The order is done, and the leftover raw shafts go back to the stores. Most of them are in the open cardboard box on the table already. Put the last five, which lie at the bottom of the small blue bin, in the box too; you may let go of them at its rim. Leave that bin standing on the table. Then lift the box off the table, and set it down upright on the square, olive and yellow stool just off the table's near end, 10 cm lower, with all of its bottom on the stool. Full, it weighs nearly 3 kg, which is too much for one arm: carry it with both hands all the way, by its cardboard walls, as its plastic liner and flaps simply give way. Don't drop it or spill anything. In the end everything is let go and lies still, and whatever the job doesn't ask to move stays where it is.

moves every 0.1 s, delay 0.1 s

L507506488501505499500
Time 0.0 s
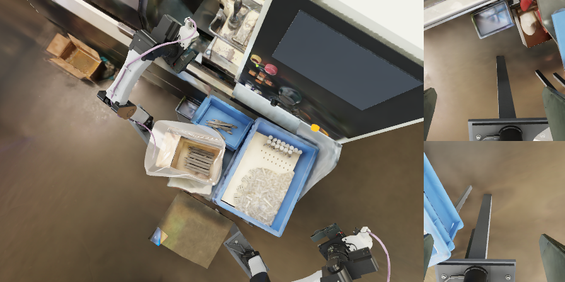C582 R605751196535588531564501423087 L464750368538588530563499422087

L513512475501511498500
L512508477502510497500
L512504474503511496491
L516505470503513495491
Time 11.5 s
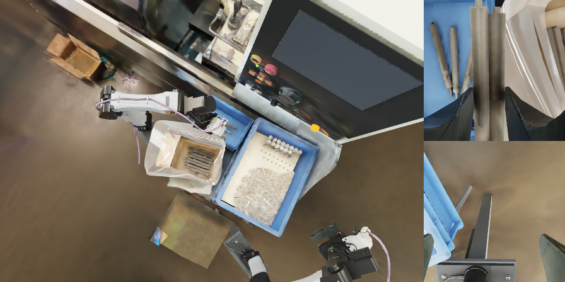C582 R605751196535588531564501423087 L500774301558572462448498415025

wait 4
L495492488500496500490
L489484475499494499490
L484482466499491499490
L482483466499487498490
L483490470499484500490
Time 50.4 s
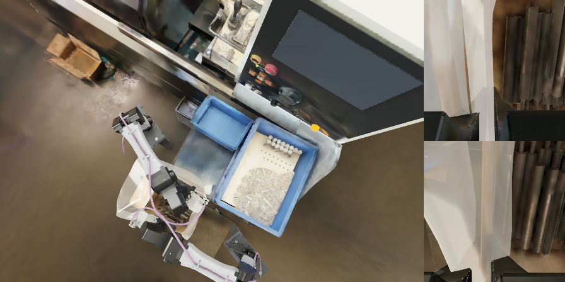C582 R451782201459589518544502590004 L473784234540589478454499411003

R503522466502503497497 L507521465503500501498
R505521472503503497497 L508520471503500501498
R510523471503502497497 L511522470
R514524471503502498497 L515524470503500501498
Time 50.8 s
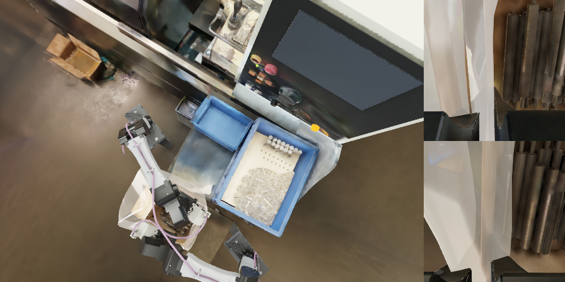C582 R452786190460590518546502589004 L475787223539589478452499412003

R512520478503502497497 L513521477503500501498
R515521478503502497497 L515521477
R516522477504501498497 L518523478503501500498
R520526475505502498497 L522527475503501500498
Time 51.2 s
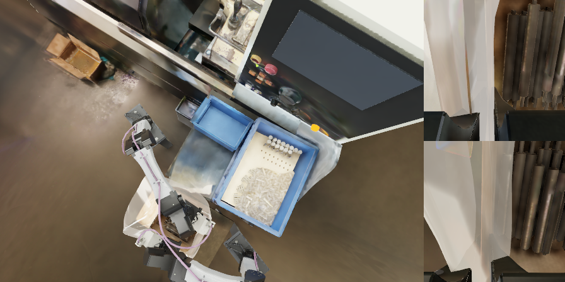C582 R456790182461590518547503588004 L479792214538590478452499412003

R522529474504503498497 L524531474503501500498
R519533480504503498497 L520535479503501500498
R514534486505503499497 L515536486504501501498
R510532491506502499497 L511534492504501501498
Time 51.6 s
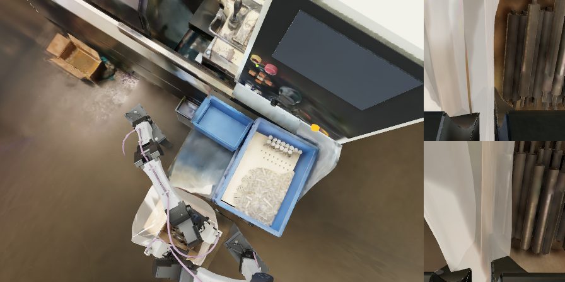C582 R463798172462591518548503588004 L486799204539589477452498412003

R507523496505502499497 L508526497504501501498
R506520500505502498497 L506524501503501501498
R504520501505501499497 L504524503503500501498
R503522502505501499497 L502526504504500501498
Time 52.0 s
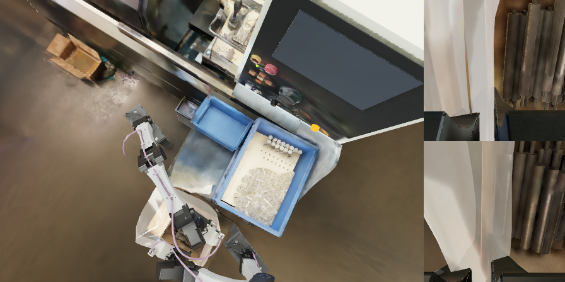C582 R465803170462591518549503587004 L488804202539589477451499413003

R503522502505500498497 L501526505504500501498
R503521501505500498497 L500525506504499501498
R502521502506500498497 L500525507504499501498
R502522502506500498497 L499526507504499501498
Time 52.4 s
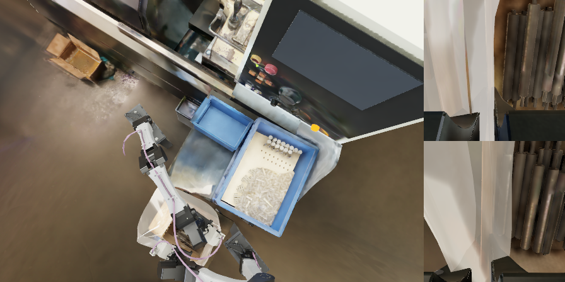C582 R465806170462591518549503587004 L489808201538589476450498413003

R503522502505500498497 L499526507504499501498
R503520503506500498497 L499524508504499501498
R503518503506500497497 L499521508504499501498
R502515503506500497497 L498519508504499501498
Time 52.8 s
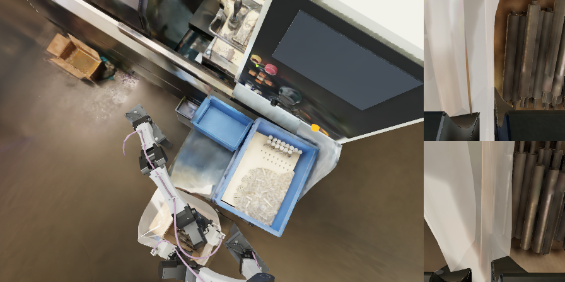C582 R465809169461590518549504587004 L489810200538589476450498414003

R502515504506500497497 L498518509504499501498
R502515504506500497497 L498518509505499501498
R502515504506499497497 L498518509505499501498
R502512506506500497497 L498515509505499501498
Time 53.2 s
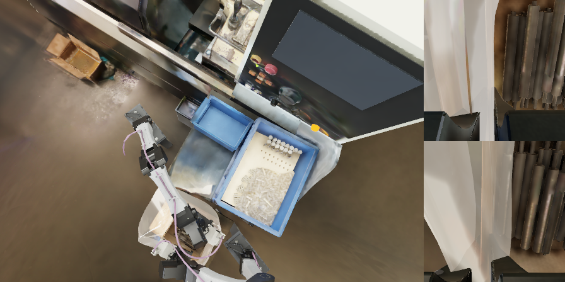C582 R465809169461590519550504587004 L489811200538589475450498414003

R503510505505500497497 L498513508504499501498
R503506504504499497497 L499511507503499501498
R502503503503499498497 L498508506503499501498
R501501502 L497506505502499502498
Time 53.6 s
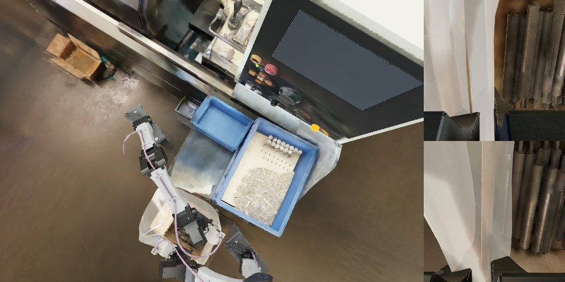C582 R466812170462590521550501586004 L490813201539589477450499414003

L497505505
L497505504
L497505504
R500498501 L498504504
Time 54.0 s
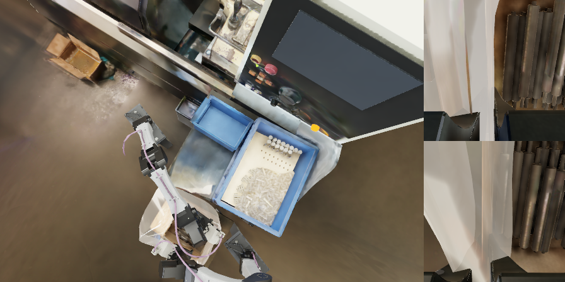C582 R466813170463590522550500587004 L489814201539589477450499413003

R500498502 L498504503
R500498501 L499503503
R500498501 L499503503
R500498501 L499503503
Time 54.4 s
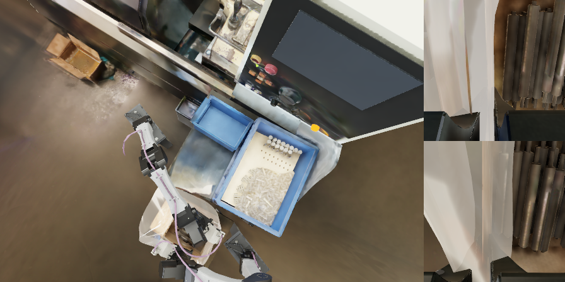C582 R466813170463590522549499587004 L489814202538590478451499413003

R499498501 L500503503
R499498501 L500502503
R500498501 L500502502
R499498501 L500502502
L500502502
L500502502
R499498501 L500502502
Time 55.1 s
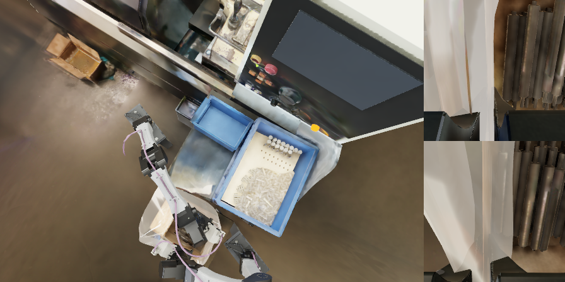C582 R466813170463590522549499587003 L489814202538590478452499413003

hold
hold
R499502500 L499505501
R499506500 L500509501
R499510500 L500513501
